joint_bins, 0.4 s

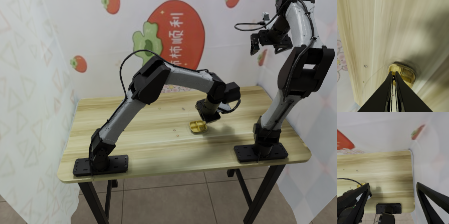R joints -13 76 97 -85 -6 -11, 268 -357 312, 46 0 -89, -1 -100 -1, 98. L joints -75 131 107 -60 -24 0, 182 -121 49, 40 2 -91, -88 -26 -40, 8. Camera -529 105 724, 75 -7 -66, -10 -100 0

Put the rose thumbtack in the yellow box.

128 128 128 128 128 128 255 128 133 131 126 128 128 0
